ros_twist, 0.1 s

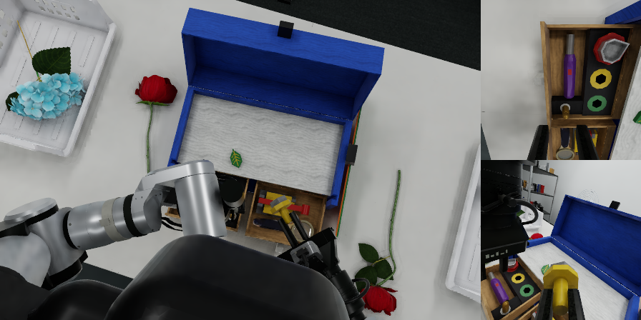R 248 -80 203, 69 71 -11, 71 -65 27, 16. L 224 67 130, 1 -2 -100, 100 9 1, 29. Camera 168 -9 1071, 19 6 -98, 30 -95 0

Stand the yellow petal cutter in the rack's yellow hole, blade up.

right_twist: {linear: {x: -0.118, y: 0.057, z: 0.037}, angular: {x: 0.42, y: 0.02, z: 0.51}}
right_gripper: {position: 0.000}
left_twist: {linear: {x: 0.000, y: 0.000, z: 0.000}, angular: {x: 0.00, y: 0.00, z: 0.00}}
left_gripper: {position: 0.028}
